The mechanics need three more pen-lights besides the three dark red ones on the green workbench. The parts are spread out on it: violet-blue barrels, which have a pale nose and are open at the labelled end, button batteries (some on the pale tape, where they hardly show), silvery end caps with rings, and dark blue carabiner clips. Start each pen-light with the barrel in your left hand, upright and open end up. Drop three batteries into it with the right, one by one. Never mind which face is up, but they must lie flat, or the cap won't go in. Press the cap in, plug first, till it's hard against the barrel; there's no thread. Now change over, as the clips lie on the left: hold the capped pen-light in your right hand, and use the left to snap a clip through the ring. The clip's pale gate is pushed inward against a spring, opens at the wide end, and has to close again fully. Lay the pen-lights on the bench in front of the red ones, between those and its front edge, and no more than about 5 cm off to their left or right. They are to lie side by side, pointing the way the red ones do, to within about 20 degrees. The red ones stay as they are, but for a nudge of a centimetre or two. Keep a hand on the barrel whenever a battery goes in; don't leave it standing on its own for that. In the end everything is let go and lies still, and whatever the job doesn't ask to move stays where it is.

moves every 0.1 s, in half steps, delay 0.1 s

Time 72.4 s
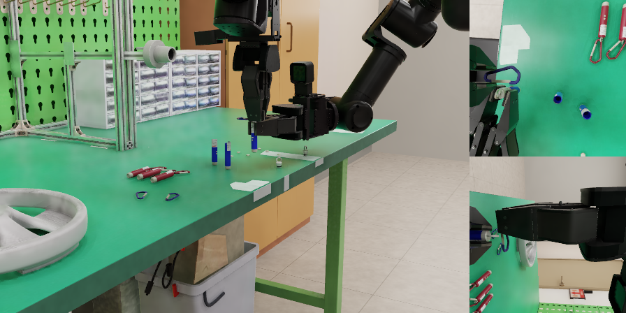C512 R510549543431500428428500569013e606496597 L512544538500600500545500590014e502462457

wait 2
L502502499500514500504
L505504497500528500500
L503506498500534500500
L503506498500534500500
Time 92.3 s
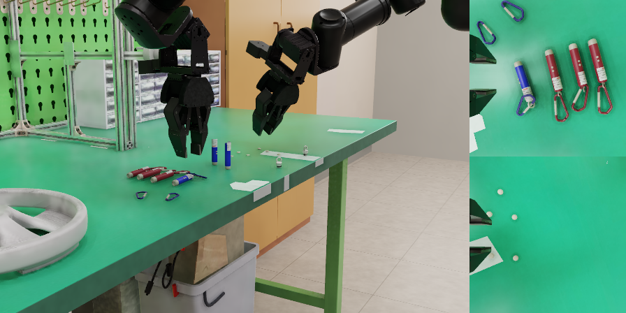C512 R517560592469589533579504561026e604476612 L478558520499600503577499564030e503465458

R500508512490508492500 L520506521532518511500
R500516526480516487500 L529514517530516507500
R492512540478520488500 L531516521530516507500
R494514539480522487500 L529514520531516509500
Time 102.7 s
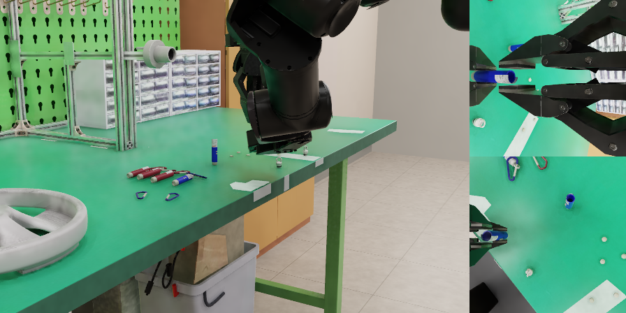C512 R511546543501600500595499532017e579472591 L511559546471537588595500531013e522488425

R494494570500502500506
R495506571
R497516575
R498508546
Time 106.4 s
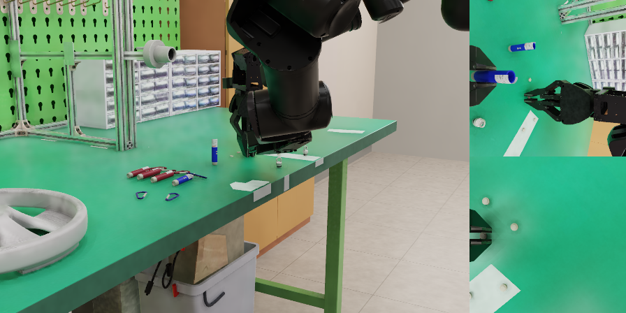C512 R509573587500600500595500531007e587480595 L511559546471537588595500531013e522488425

R501502502500500500493
R501472494
R501444490
R496424460
R495420435
R498424412
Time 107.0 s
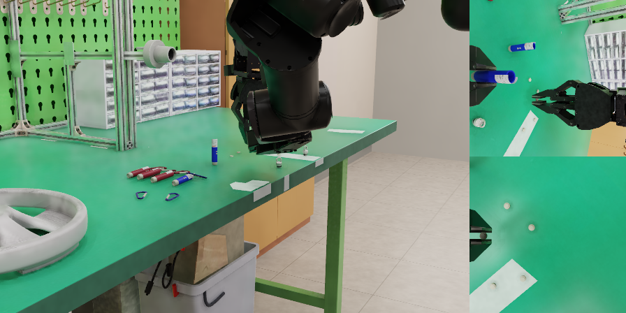C512 R510563581501600501595498531007e588477599 L511559546471537588595500531013e522488425

R498426412
R498428409
R496430406
R496450418
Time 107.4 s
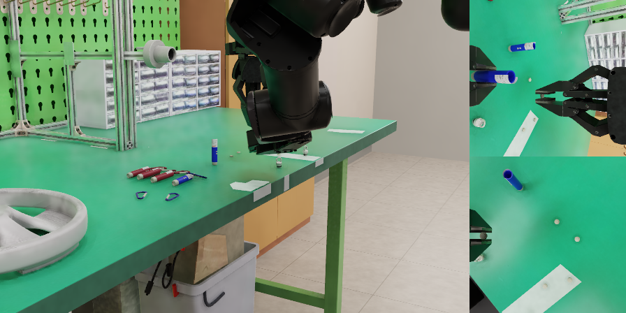C512 R511550563502600500595498530007e587475598 L511559546471537588595500531013e522488425

R496472437
R498484452e477480486
R499488468e481476493
R496490479
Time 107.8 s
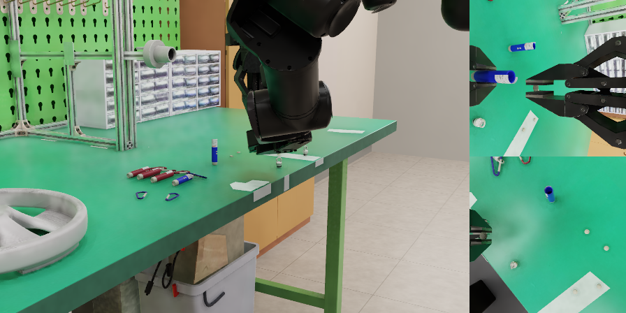C512 R512545551501600499595499531007e583474595 L511559546471537588595500531013e522488425

R497496476
R499500475
R499500479
R499500484
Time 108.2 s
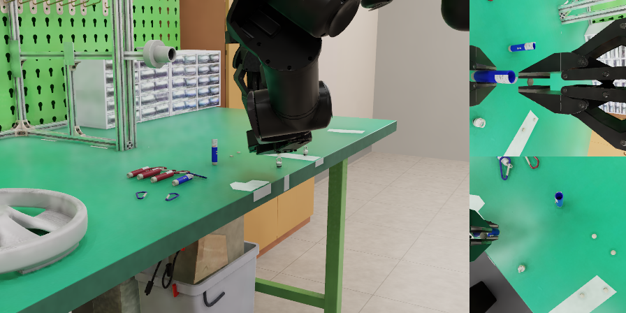C512 R511544547500600500595500531007e581473593 L511559546471537588595500531013e522488425

R500500488e491488496
R501504490e493490497
R496504493
R498508492
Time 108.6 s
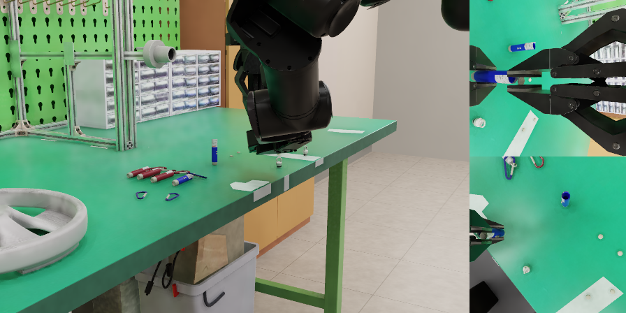C512 R512545544501600500595499531007e580472592 L511559546471537588595500531013e522488425

R498506497
hold
hold
hold
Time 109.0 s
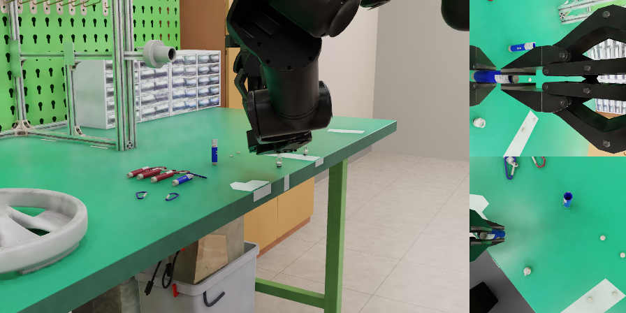C512 R511546544501600500595499531007e579472591 L511559546471537588595500531013e522488425

hold
hold
R498496497
R499496494
R498496497
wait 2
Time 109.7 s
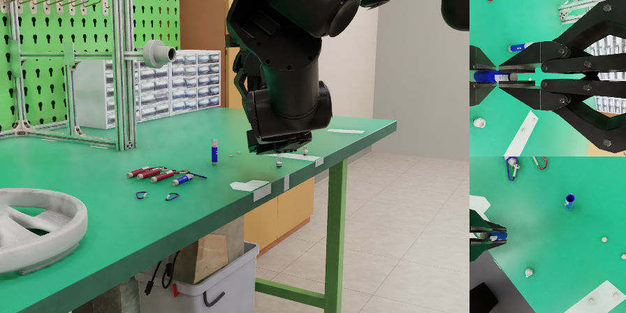C512 R511546543500600500595500532007e579472591 L511559546471537588595500531013e522488425

hold
R501498502
R502498503
hold
R500500504
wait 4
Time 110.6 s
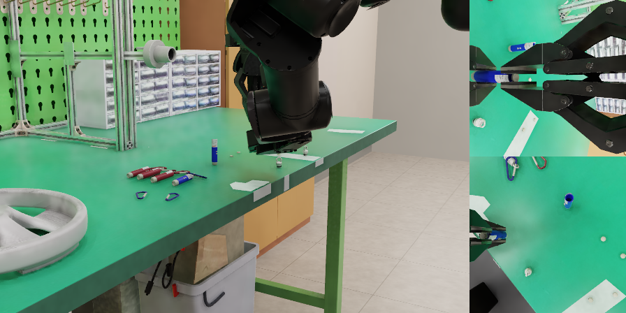C512 R511546543500600500595500531007e579472591 L511559546471537588595500531013e522488425

hold
hold
R500500500500500500514
R500500500500500500509
R500500500500500500506
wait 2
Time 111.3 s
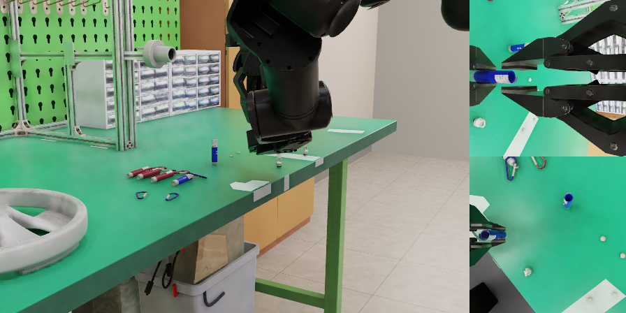C512 R511546543500600500595500531015e579472591 L511559546471537588595500531013e522488425

hold
R510492524500500500509
R519486550500500500509
R521498569500502500506
R523512568
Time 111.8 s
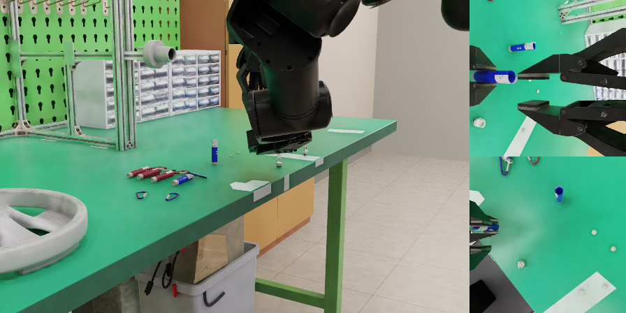C512 R514544550500600500595500532023e582471596 L511559546471537588595500531013e522488425

R526520569
R519516542
R520526540
R520538544
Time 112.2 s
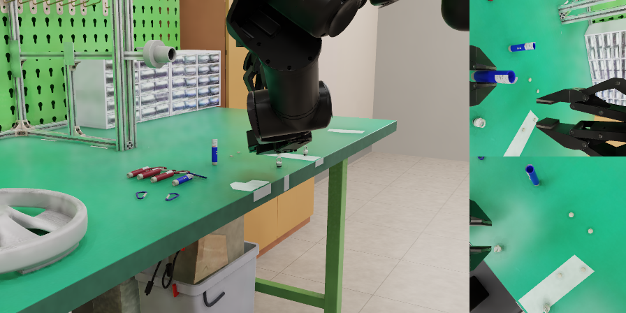C512 R517547561500600500595500531024e589471603 L511559546471537588595500531013e522488425

R527548559
R520534540
R520534540
R519540547
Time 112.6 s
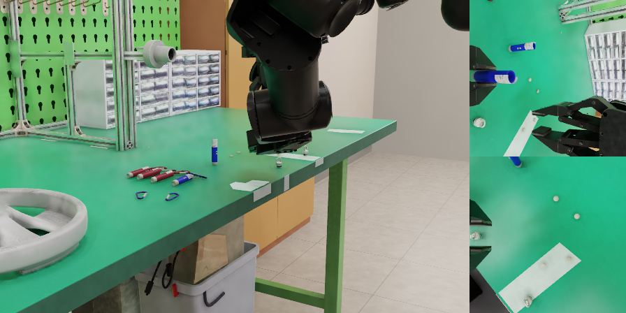C512 R521554570500600500595500531024e595472607 L511559546471537588595500531013e522488425

R526548561
R520534540
R519532538
R517536539
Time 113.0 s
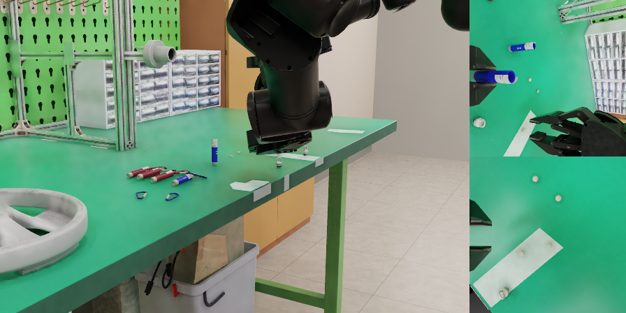C512 R524560579500600500595500531024e599474610 L511559546471537588595500531013e522488425

R520538544e525520506
R514526527e519520500
R511524514
R508524514
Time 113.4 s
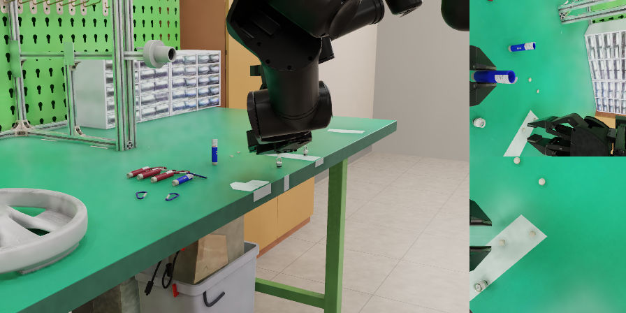C512 R527566585500600500595500531024e602476611 L511559546471537588595500531013e522488425

R508524514
R508522509
R507520507
R505512504
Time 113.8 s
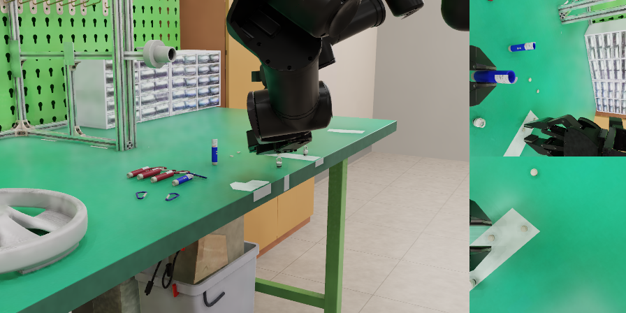C512 R528570588500600500595500531024e603477610 L511559546471537588595500531013e522488425

R503512501
R502516499
R502520496
R501516494
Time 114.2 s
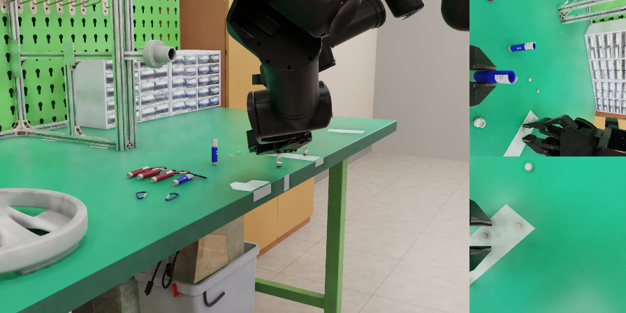C512 R528572589500600500595500531024e603478610 L511559546471537588595500531013e522488425

R502510496
R502506496e504510495
R502504496
R501504494
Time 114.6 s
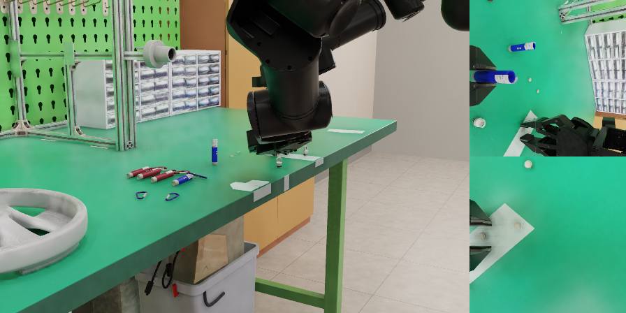C512 R528573588500600500595500531024e603479609 L511559546471537588595500531013e522488425

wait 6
R500502500
hold
hold
hold
R502502499500500500476
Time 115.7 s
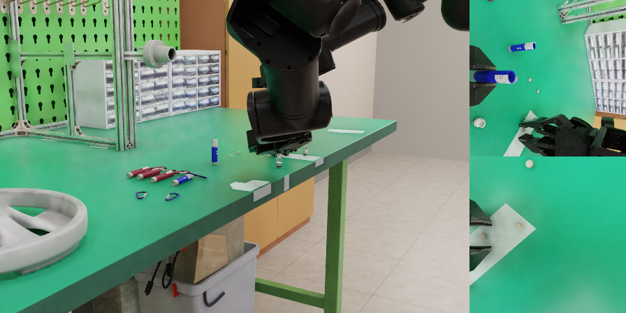C512 R528573588500600500595500531024e603480609 L511559546471537588595500531013e522488425

R500502500500500500476
R503502501500500500487
R503500501500500500494
R503502501500500500493
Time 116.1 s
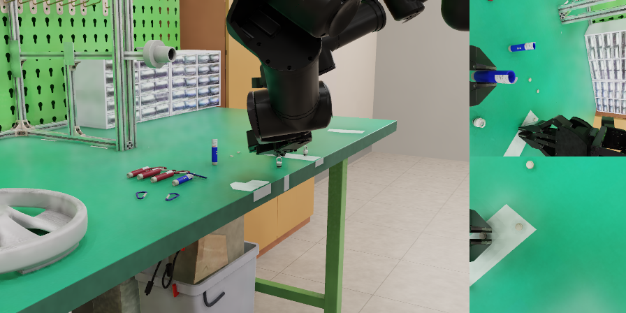C512 R528573588500600500595500531007e603479609 L511559546471537588595500531013e522488425

R501502502500500500493
R500470496
R496438490
R477420458
R461420430
R457424404
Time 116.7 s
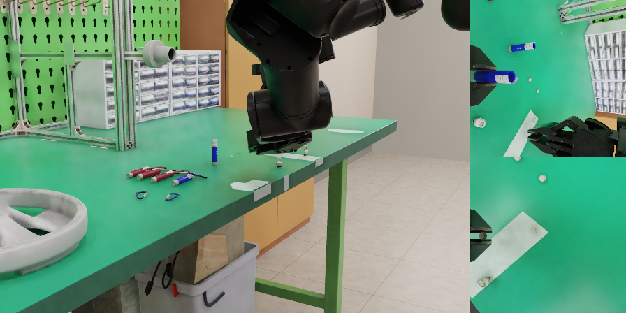C512 R527563583501600500595498530007e602477610 L511559546471537588595500531013e522488425

R456426402
R456428405
R456430402
R462448415
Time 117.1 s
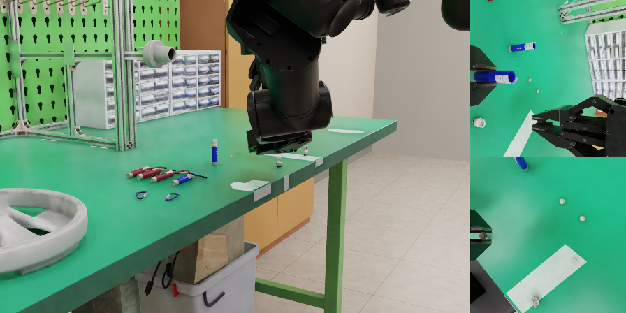C512 R520550564501600500595499530007e593475604 L511559546471537588595500531013e522488425

R470468432
R477480451e462476472
R483486468e471474483
R485490479
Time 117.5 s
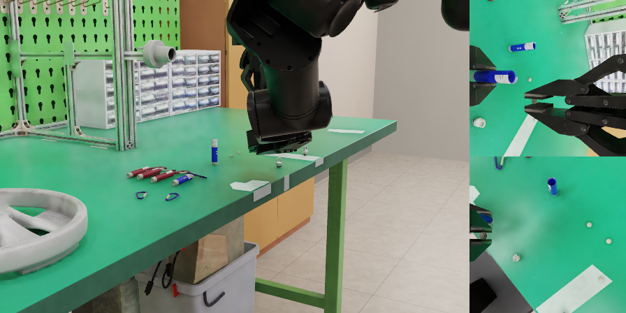C512 R515545551501600499595499531007e585473598 L511559546471537588595500531013e522488425

R486496478
R490498476
R490498480
R492498484
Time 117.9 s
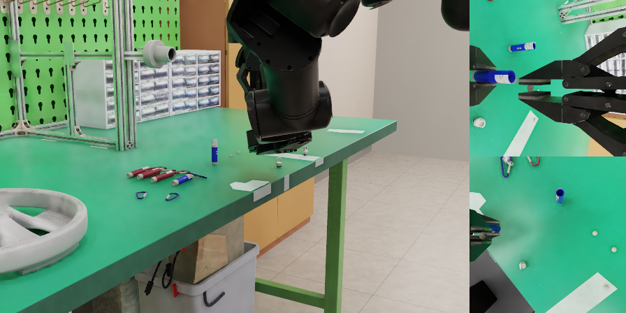C512 R512544547500600500595500531007e581472594 L511559546471537588595500531013e522488425

R494498487
R496504490
R496508490
R496510490e492496491
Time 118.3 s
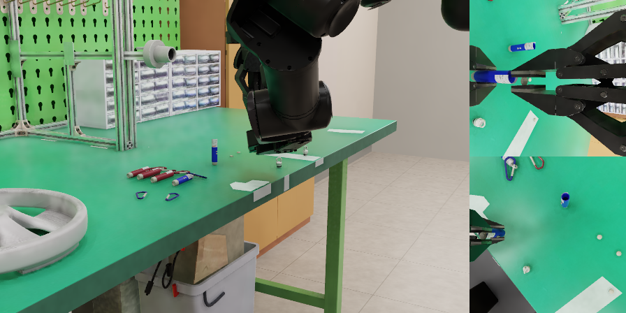C512 R512544545500600500595500531007e580472592 L511559546471537588595500531013e522488425

R497506495e492492495
R496498500
R496494500
R497496499
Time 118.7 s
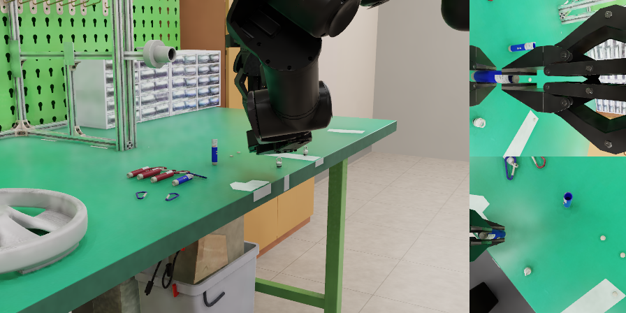C512 R511546544500600500595500531007e579472591 L511559546471537588595500531013e522488425

R497496499
R497496499
hold
hold
hold
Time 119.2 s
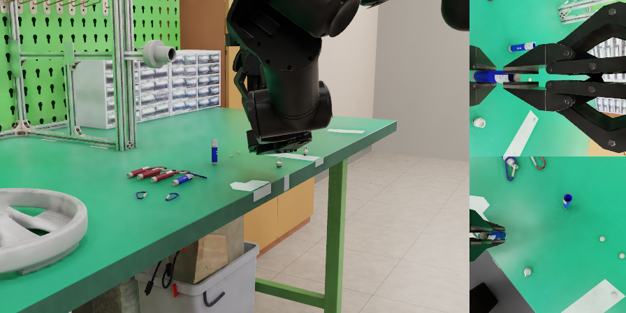C512 R511545543500600500595500531007e579472591 L511559546471537588595500531013e522488425

hold
R501502497
R501502497
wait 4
R502502499500500500518
R500502500500500500518
R500500500500500500515
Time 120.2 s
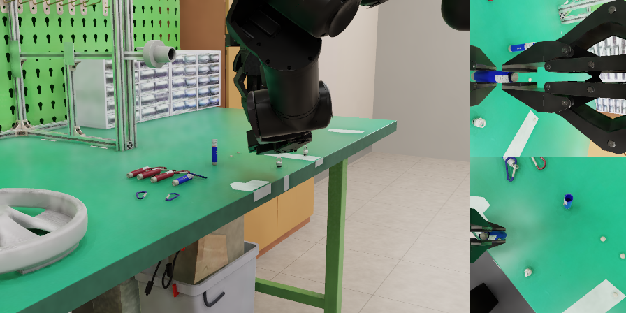C512 R511546543500600500595500531015e579472591 L511559546471537588595500531013e522488425

R500500500500500500505
hold
hold
hold
